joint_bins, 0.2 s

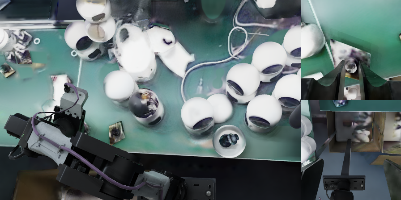R joints -12 86 110 -86 -6 -9, 279 -391 311, 49 -1 -87, -2 -100 0, 87. L joints 69 101 63 -48 31 88, 167 620 41, 50 -11 -86, -33 -94 -7, 19. Camera -2 215 1060, 23 19 -95, 4 -98 -18

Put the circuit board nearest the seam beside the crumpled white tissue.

128 128 128 128 128 128 255 128 133 130 127 128 129 0
